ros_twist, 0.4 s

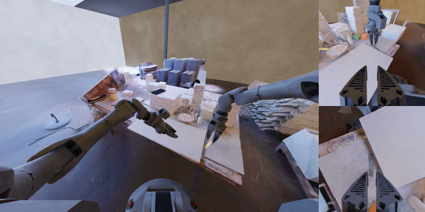R 380 -359 29, 0 1 -100, 81 59 0, 30. L 354 -82 116, 10 -72 -68, -99 -14 0, 38. Base. Camera -117 25 610, 86 0 -51, 0 -100 0

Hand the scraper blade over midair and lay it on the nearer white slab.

right_twist: {linear: {x: -0.004, y: -0.006, z: -0.007}, angular: {x: -0.02, y: 0.01, z: 0.00}}
right_gripper: {position: 0.030}
left_twist: {linear: {x: 0.000, y: 0.000, z: 0.000}, angular: {x: 0.00, y: 0.00, z: 0.00}}
left_gripper: {position: 0.039}
cmd_vel: {linear: {x: 0.000, y: 0.000}, angular: {z: 0.000}}
